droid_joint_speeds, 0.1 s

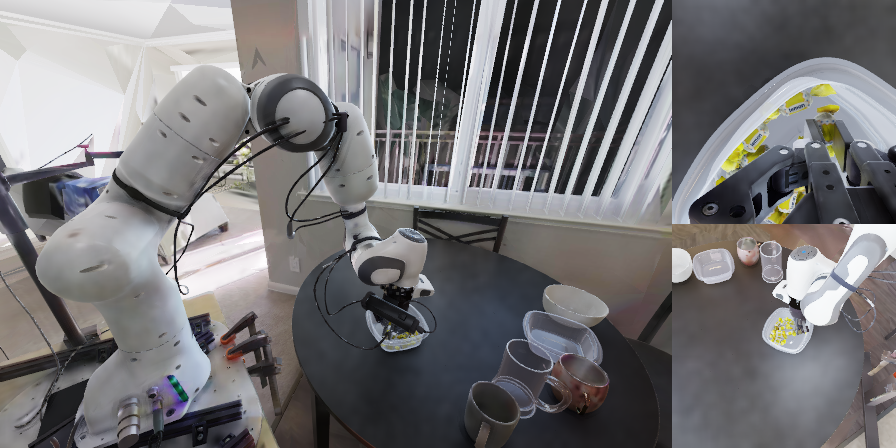R joints -15 43 4 -120 10 160 -41, 532 -91 35, -3 11 -99, -34 93 11, 14. Camera 71 -507 663, 51 76 -41, 83 -56 -1

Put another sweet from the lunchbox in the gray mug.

[0.43, -0.59, -0.36, -0.29, -0.28, -0.16, 0.39, 1.00]
